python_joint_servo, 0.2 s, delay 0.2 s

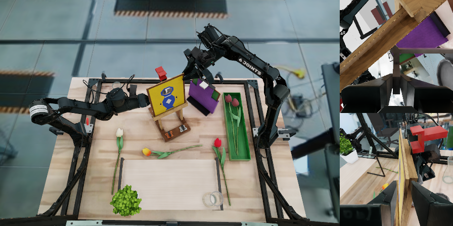R joints -43 110 109 -56 -66 -41, 188 -44 325, -50 80 -33, 87 45 -21, 17. L joints 27 85 28 50 6 -60, 159 79 200, 33 -94 -7, 43 22 -88, 10. Camera -311 7 1040, 42 1 -91, 1 -100 0
right.servo_j([-0.754, 1.915, 1.905, -0.977, -1.153, -0.708])
right.gripper.move(0.017)
left.servo_j([0.464, 1.477, 0.495, 0.868, 0.102, -1.043])
left.gripper.move(0.010)

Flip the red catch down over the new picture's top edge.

right.servo_j([-0.809, 1.941, 1.983, -1.140, -1.183, -0.823])
right.gripper.move(0.016)
left.gripper.move(0.000)
